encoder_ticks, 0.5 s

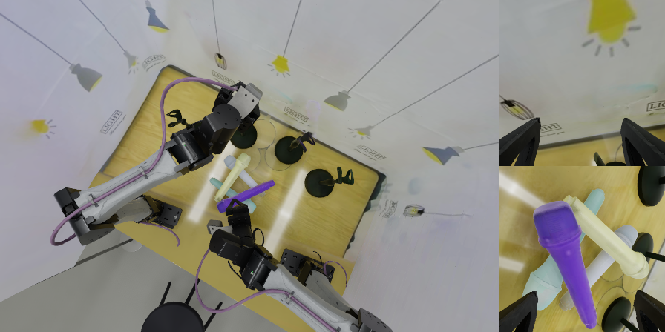R joints 81 80 52 -32 23 -45, 115 10 137, 45 39 -80, 72 37 58, 75. L joints -36 92 79 -14 -27 5, 437 91 306, 91 -10 -40, -22 -94 -27, 63. Camera 205 -8 856, 9 4 -99, 35 -94 0
2972,2960,2642,1682,2304,1540,75,1641,3096,2950,1891,1744,2100,63

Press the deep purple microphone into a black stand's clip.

3024,2982,2612,1747,2328,1490,75,1619,3129,2947,1989,1711,2132,63
